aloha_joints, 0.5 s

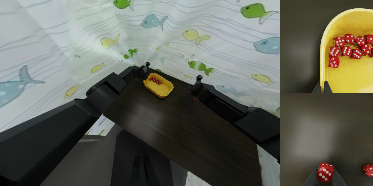R joints -17 46 41 -97 -58 -50 51, 526 -364 77, 41 -13 -90, -32 -95 -1, 16. L joints 47 2 -45 33 37 -19 -42, 696 -43 51, 32 -49 -81, -67 -72 18, 3. Torso joints 40. Base. Camera 217 24 598, 50 -1 -87, 0 -100 0
[0.818, 0.032, -0.781, 0.582, 0.641, -0.333, -0.725, 0.03, -0.304, 0.810, 0.712, -1.686, -1.009, -0.881, 0.883, 0.16, 0.040, 0.000, 0.000, 0.000]

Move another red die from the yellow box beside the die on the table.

[0.818, 0.032, -0.781, 0.582, 0.641, -0.333, -0.725, 0.00, -0.210, 0.780, 0.653, -1.556, -1.055, -0.773, 0.731, 0.00, 0.040, 0.000, 0.000, 0.000]
